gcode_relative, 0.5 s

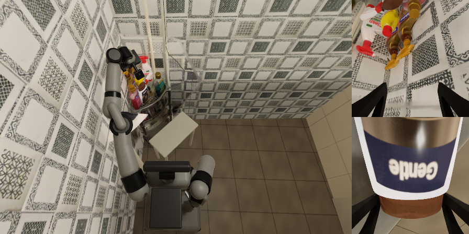R -59 -202 -465, -1 0 -100, 51 -86 -1, 72. L 552 228 490, 40 30 -86, -63 78 -2, 59. Camera -158 -35 1229, 47 0 -88, 0 -100 0

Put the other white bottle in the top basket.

T1 G91 G1 X-3.0 Y-1.6 Z0.9 A0.0 B0.0 C0.0 S62.0
T2 G91 G1 X0.0 Y0.0 Z0.0 A0.0 B0.0 C0.0 S60.0
